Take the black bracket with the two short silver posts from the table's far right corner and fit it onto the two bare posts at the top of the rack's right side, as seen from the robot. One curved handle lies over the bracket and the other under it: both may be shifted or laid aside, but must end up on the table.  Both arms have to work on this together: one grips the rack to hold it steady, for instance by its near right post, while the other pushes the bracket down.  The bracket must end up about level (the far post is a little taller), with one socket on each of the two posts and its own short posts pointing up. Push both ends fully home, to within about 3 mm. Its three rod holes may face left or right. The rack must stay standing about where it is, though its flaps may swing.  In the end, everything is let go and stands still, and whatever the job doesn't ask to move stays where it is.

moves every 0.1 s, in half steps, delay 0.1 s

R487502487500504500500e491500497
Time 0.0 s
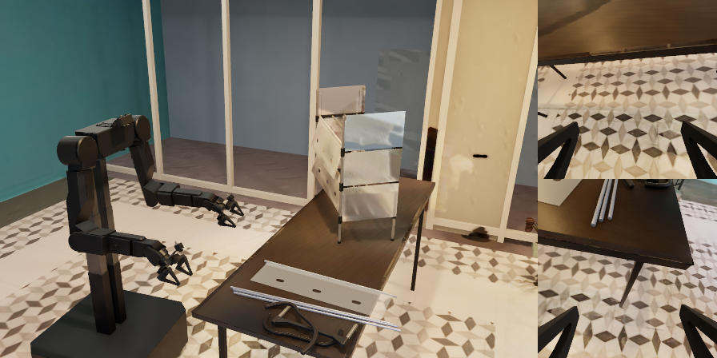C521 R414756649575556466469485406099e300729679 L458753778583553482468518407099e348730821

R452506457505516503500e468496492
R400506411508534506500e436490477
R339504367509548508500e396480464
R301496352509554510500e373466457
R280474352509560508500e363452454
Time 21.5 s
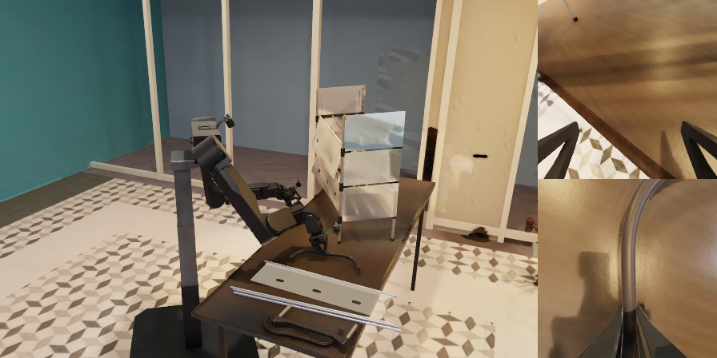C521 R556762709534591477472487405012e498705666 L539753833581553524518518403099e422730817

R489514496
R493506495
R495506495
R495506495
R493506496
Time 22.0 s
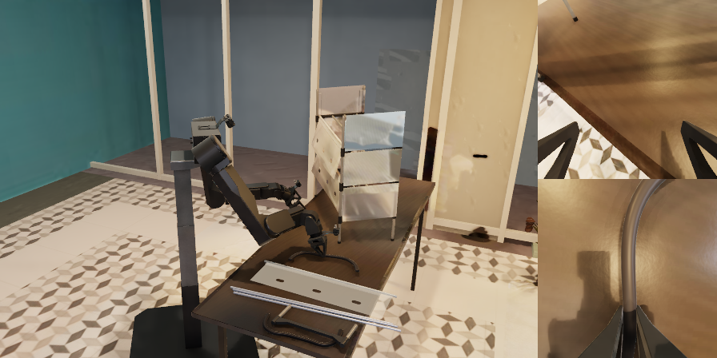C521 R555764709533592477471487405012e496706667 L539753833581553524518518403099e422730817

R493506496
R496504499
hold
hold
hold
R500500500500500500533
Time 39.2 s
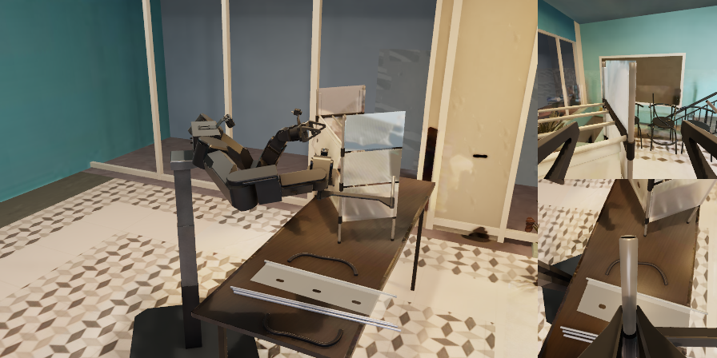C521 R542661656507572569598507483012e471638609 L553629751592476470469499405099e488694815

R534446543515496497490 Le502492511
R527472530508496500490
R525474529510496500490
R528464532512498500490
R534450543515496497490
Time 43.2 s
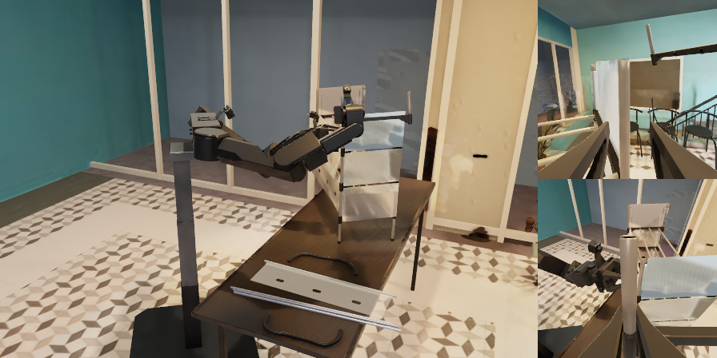C521 R566604704494523597600495507012e510629639 L571630743591474468467501405039e491683812

R530472536515498499490 L523486496e516470499
R521458529511496498490 L519490498
R525490540509496504490 L521506496
R520482522507498504490e517488530 L519510498501498506500e504482499
R518468514505500505490 L512494500
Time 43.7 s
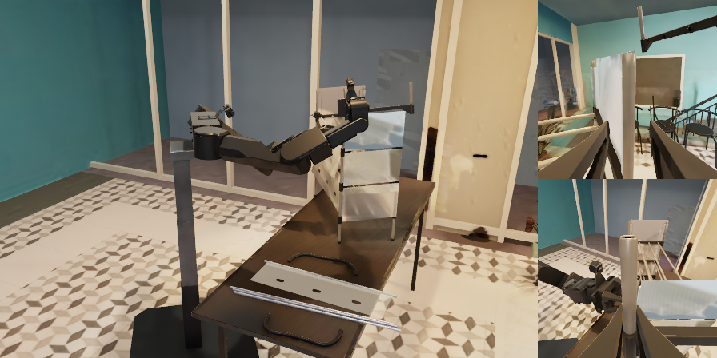C521 R570597711492516598599492509012e515626647 L574630743592475469468500405039e492680812

R509468508 L507494497
R513464529506498499490 L506504501502500502491
R519472559510494502490 L508504502502498502491
R520476573510494502490 L508502502502498502495
R512486576506496501490 L506500501500500502496
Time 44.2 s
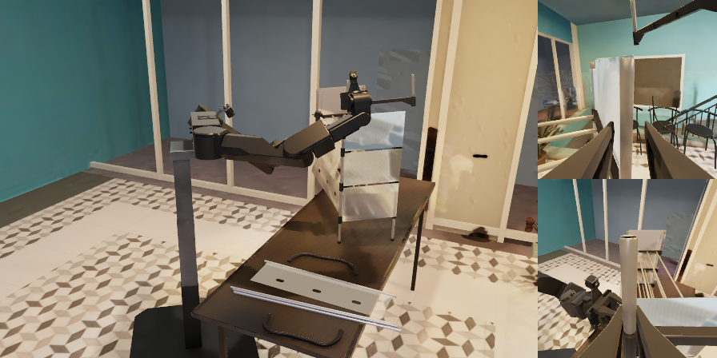C521 R572589717490510599599492511012e518622653 L575630742592475469468500405029e493678812

R511500571
R507508571504500503490 Le502484509
R501516578 Le502484509
R495524577 L498496498
R493524568 L501502506
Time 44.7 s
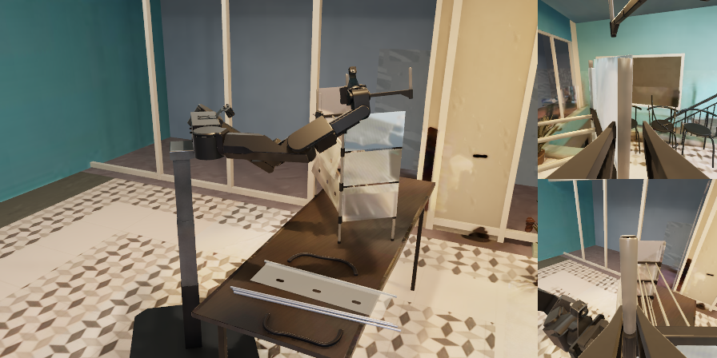C521 R573586733491506599599490510012e521621661 L575629742592476468467499406025e494676812

R495528556 L501502506
R499526545 L501500506
R497530534 L500500502500498500475
R499532526 L498500500500500500475
R502536521 L499500496502500500488e501486506
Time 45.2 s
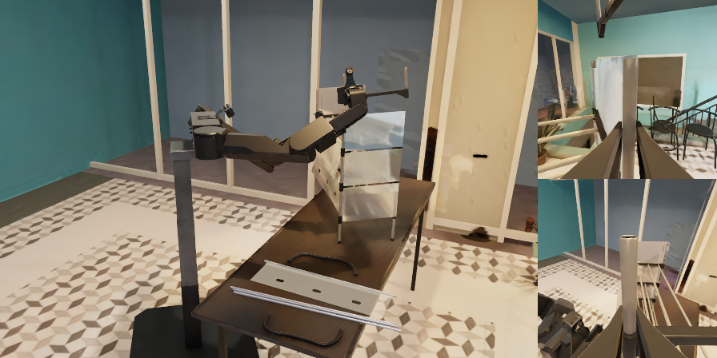C521 R572588741490506599599490511012e523623664 L576629743592475469468499405013e494676813

R502534519 L498500498500500500488e503486507
R502532519 L498500498500502500488
R500532520
R500532520
R498526518
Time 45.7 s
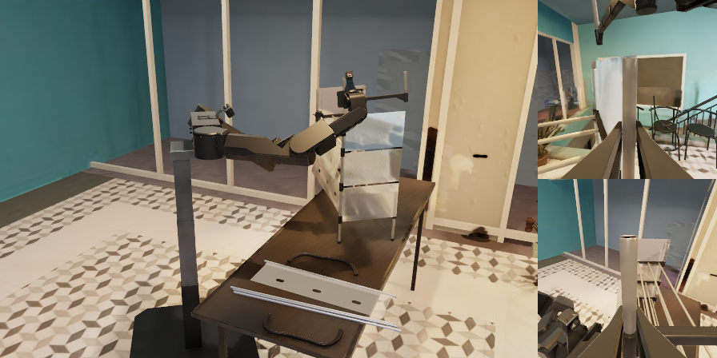C521 R572592743490506599599490510012e523625664 L576629743592475469468500405013e494675814

R499520514
R500516512
R502516513
R502516513
R502516513
R502514511
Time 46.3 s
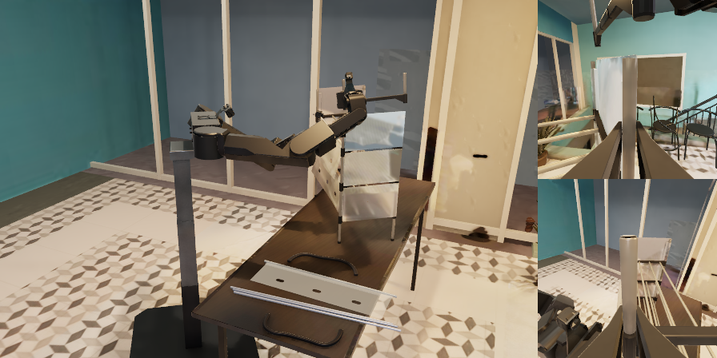C521 R572594744490507599599491511012e523626665 L576629743592475469468500405013e494675814

R500508508
R501502504
hold
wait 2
R502506502
R501512504502498502490
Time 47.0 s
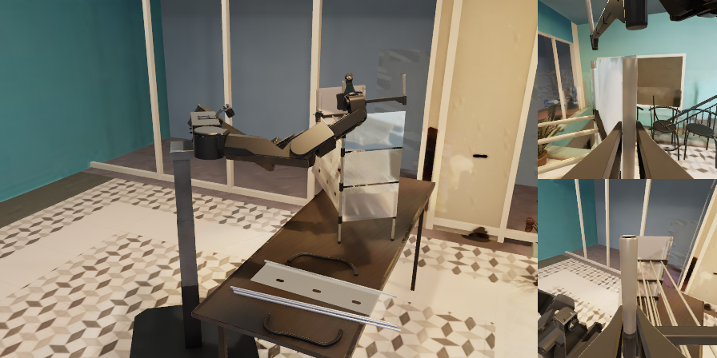C521 R572595745489507599599491511012e523627665 L576629743592475469468500405013e494675814

R499516504
R501514506503498505490
R500506502
hold
R496494499
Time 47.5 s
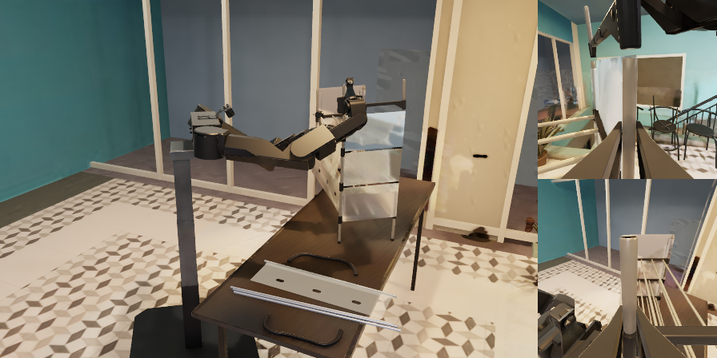C521 R572599746488506599599493512012e524629666 L576629743592475469468500405013e494675814

R496494501
R496494501
R498494500
R498496500
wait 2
R498498500502498502490
R500504500
R500512500
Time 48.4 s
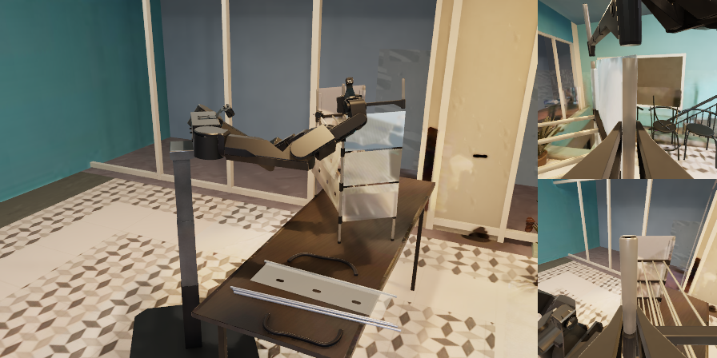C521 R572598746487505599599493513012e524629666 L576629743592475469468500405013e494675814

R504516501
R502510500
hold
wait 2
R502502498500502502490
R504504499
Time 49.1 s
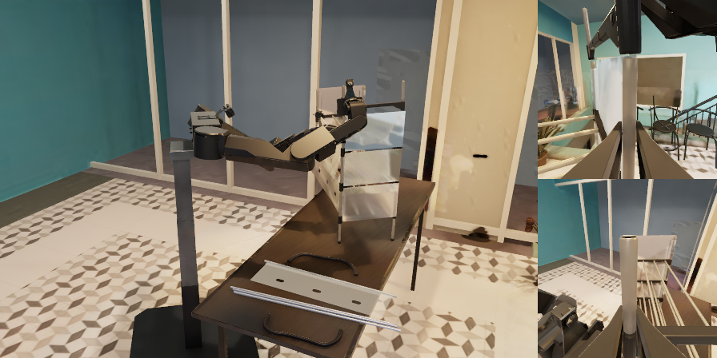C521 R572600746487504599599494513012e524631666 L576629743592475469468500405013e494675814

R505504497498504500490
R509504494498508502490
R505506493
R503508494
R503508494
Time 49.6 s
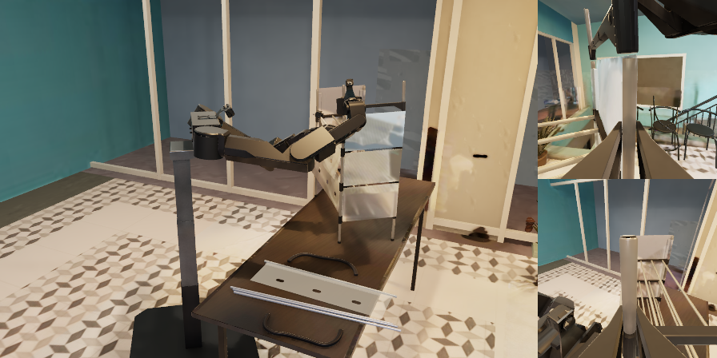C521 R572600747489504599599494511012e523631665 L576629743592475469468500405013e494675814

R505508495
R505508495
R505508495
R505508495
R505508495
R503506494
R505506495
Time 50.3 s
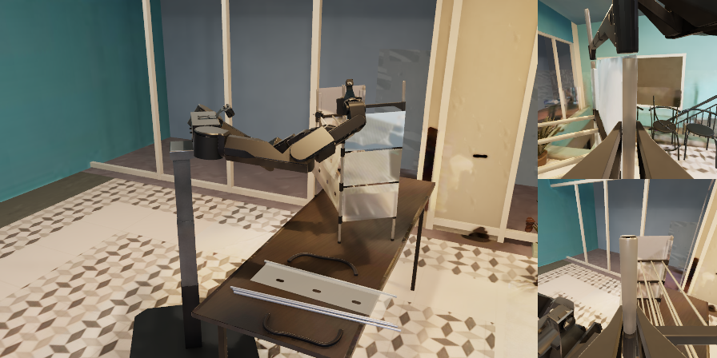C521 R572600746489504599599494511012e523632665 L576629743592475469468500405013e494675814

R505504495
R505504495
R503502496
R503502496
hold
R500490500
R500490498
R500490500
R498494500
R498502502502498500490
R498506502
R498508502504496501490
R498512502508496502490
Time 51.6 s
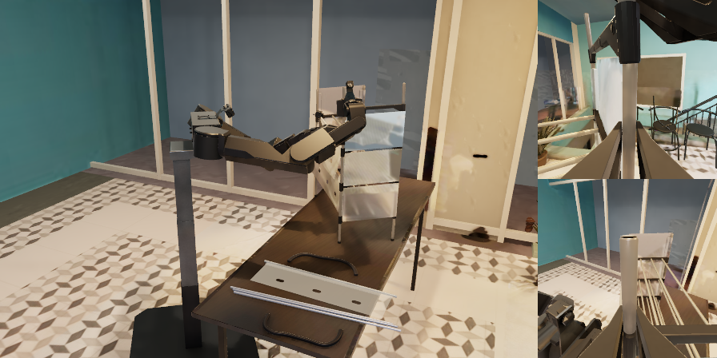C521 R572601746489504599599495511012e523633665 L576629743592475469468500405013e494675814

R498514502510498502490
R497518504507498504490
R495514503506498501490
R496508501506498499490
R496510501506498499490
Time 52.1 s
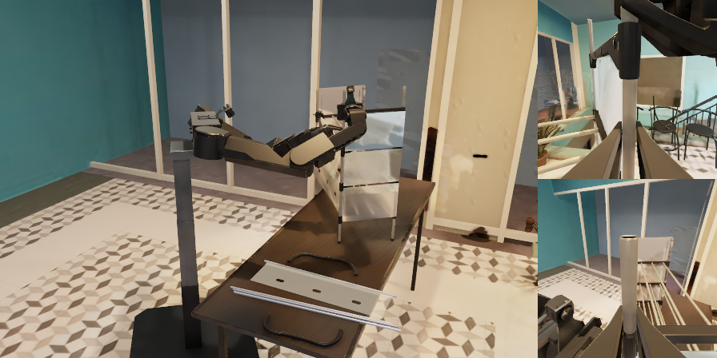C521 R573604745488498599599495511012e523636664 L576629743592475469468500405013e494675814

R495506503
R497506506
R497504506
R497502506
R497502506
R495502507
R497502506
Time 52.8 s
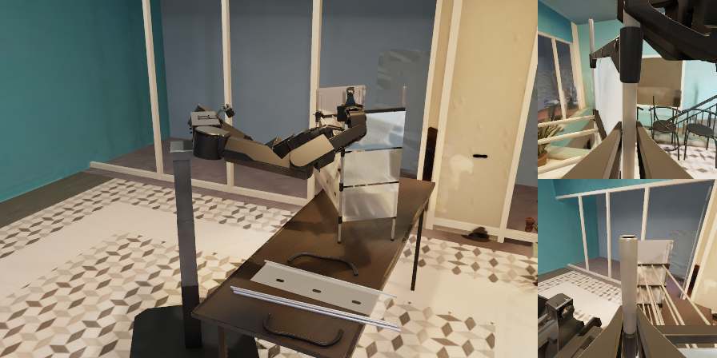C521 R572605745488496599599494512012e523638664 L576629743592475469468500405013e494675814

R497502506
R497502506
R497502504
R497502504
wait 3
R498500502500498500530 L500500500500500500528
R498500502500498500530 L500498500500500500528
R500498502500500500525 L500498500500500500524
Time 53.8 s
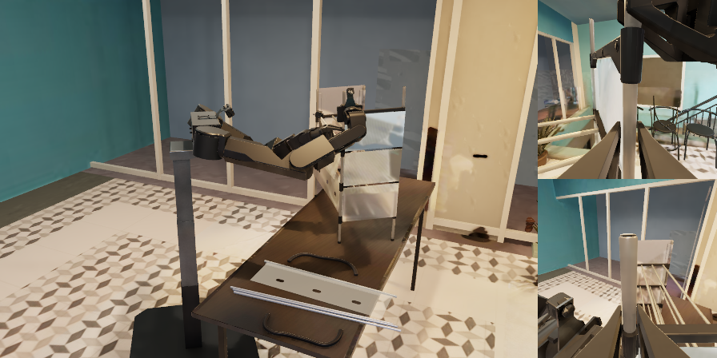C521 R572605745488496599599494512025e523638664 L576630743592475469468500405026e494675814

R502496502500500502506 L500496498500500500505
L500496498
L500494500
L502496500
R503496476 L478496508
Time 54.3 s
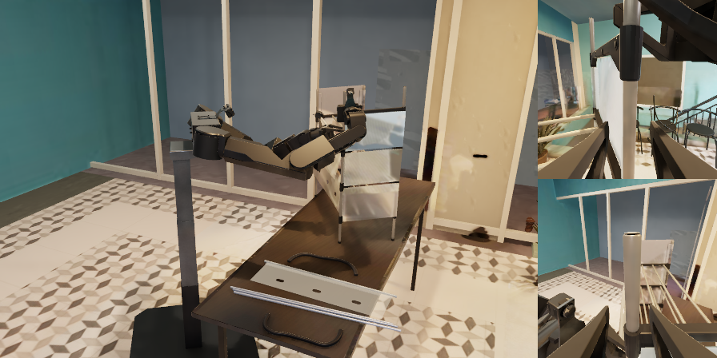C521 R572605745488496599599495512039e523638664 L576630743592475470468500405039e494675814

R507494453 L454498515
R516490430 L429494521
R525486413500508500500 L429500521
R524478421502508498500 L438498512
R517472436502506498500 L447496508
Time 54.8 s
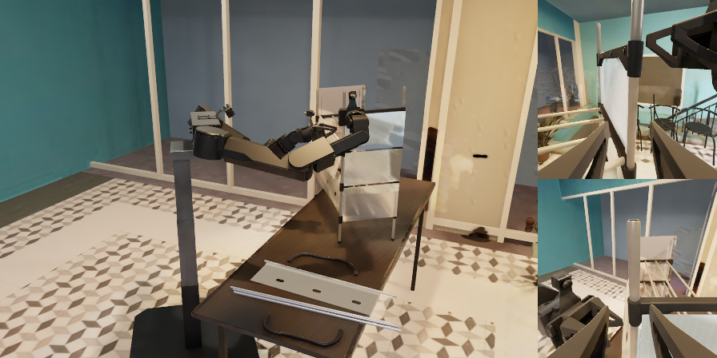C521 R573607735485497599599496515039e522637661 L565629747592476470469499405039e490678819

R512476449 L456498508
R511480453 L464500509
R513478456502506498500 L472502509
R510476461502506498500 L475502505
R509476465503504496500 L479502504
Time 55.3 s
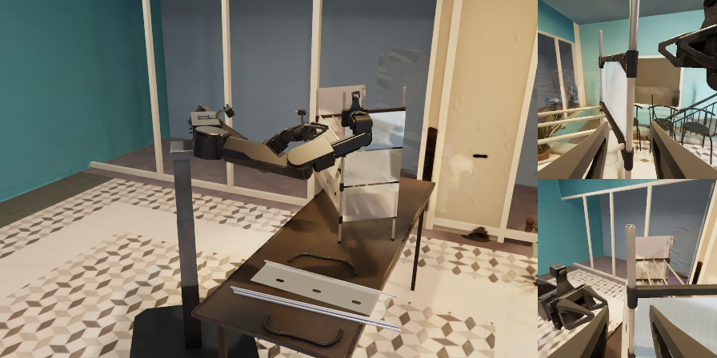C521 R574606727486497599599497514039e521635658 L557629749592475470468499405039e488680822

R507476465e497494493 L481502504
R510476467502506498500e498494491 L482502507
R506474471506504499500 L483504505
R507482473 L485504503
R506482479 L489502502e492510498
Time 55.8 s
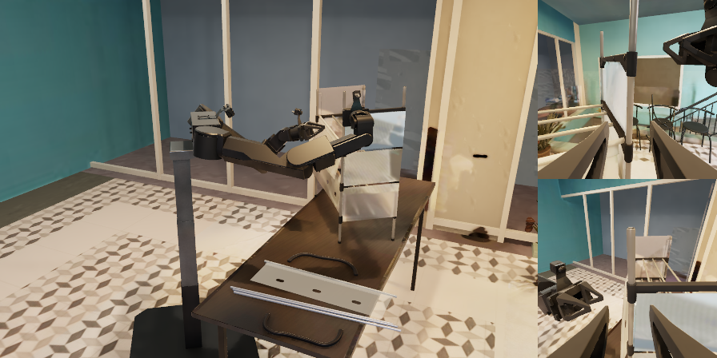C521 R574605723486498599599496514039e521634657 L553629750592475469468499405039e486681824

R506482481504504499500 L494502501e494508499
R503482482504504499500 L497502504
R503480482 L500496502
R503482484 L498496502
R503484484 L498496502
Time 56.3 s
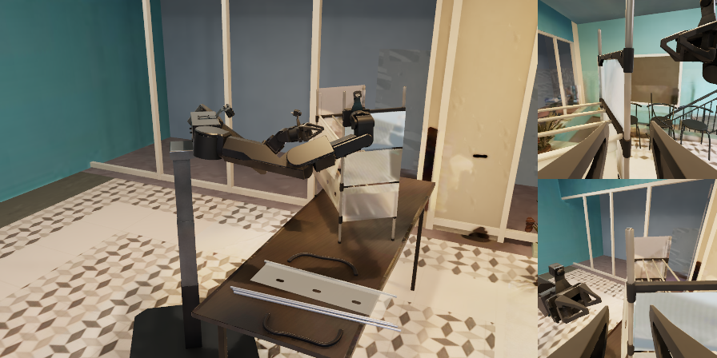C521 R575605723486497599599496514039e520634657 L552630750592476469468500405039e486682824

R503486486 L498496502
R502486490
R501490494
R503494496
hold
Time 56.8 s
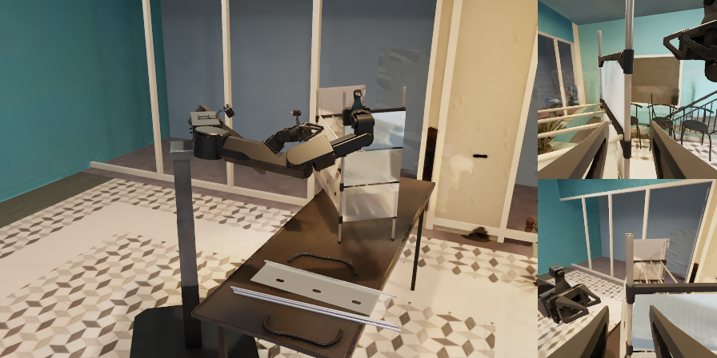C521 R575603721487496599599495513039e520633656 L552630750592476469468500405039e486682824

hold
hold
hold
hold
hold
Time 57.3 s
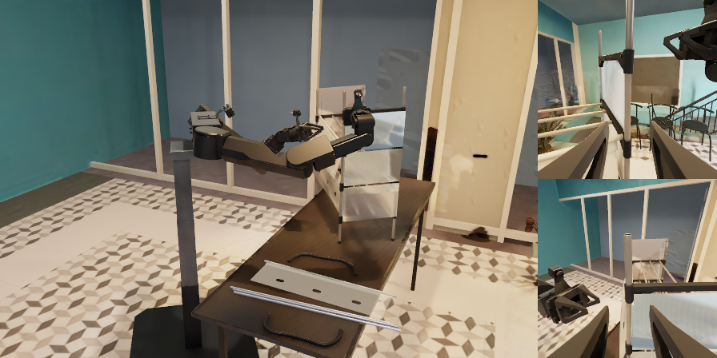C521 R575603721487496599599496512039e520633656 L552630750592476469468500405039e486682824

hold
hold
hold
hold
hold
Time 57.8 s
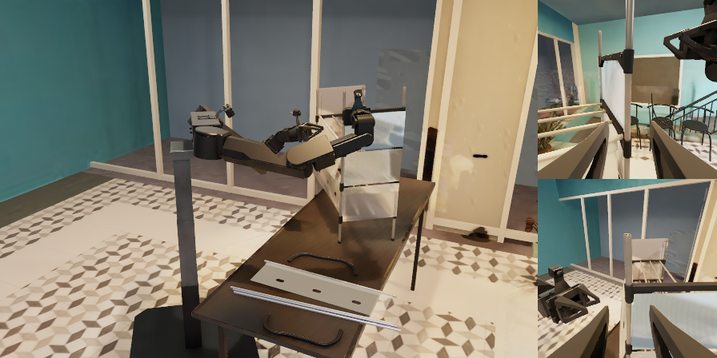C521 R575603721487496599599496512039e520633656 L552630750592476469468500405039e486682824

hold
hold
hold
hold
hold
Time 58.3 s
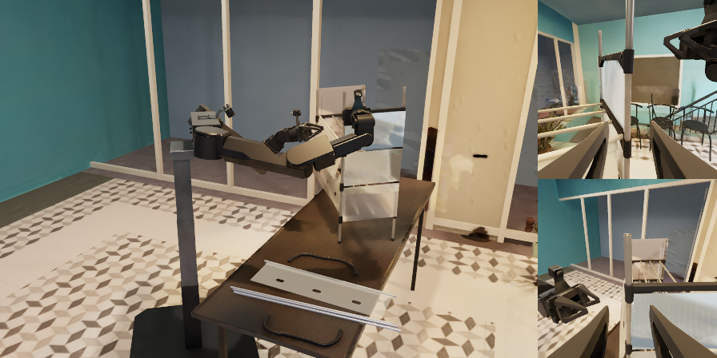C521 R575603721488496599599496512039e520633656 L552630750592476469468500405039e486682824

done
